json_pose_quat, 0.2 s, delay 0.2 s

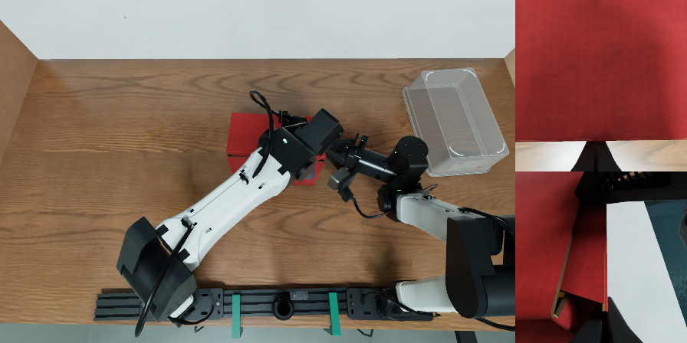R 349 -88 186, 44 90 -7, 15 0 99, 3. L 312 -6 182, 42 -3 -91, -7 -100 0, 0. Camera 32 53 820, 37 2 -93, 0 -100 -2
{"right": {"position": [0.349, -0.088, 0.186], "rotation": [0.110, 0.213, 0.700, 0.673], "gripper": 0.003}, "left": {"position": [0.312, -0.006, 0.182], "rotation": [0.006, 0.976, -0.034, 0.215], "gripper": 0.000}}

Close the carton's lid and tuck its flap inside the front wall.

{"right": {"position": [0.334, -0.082, 0.168], "rotation": [0.070, 0.221, 0.708, 0.667], "gripper": 0.000}, "left": {"position": [0.322, 0.000, 0.200], "rotation": [0.008, 0.969, -0.019, 0.244]}}
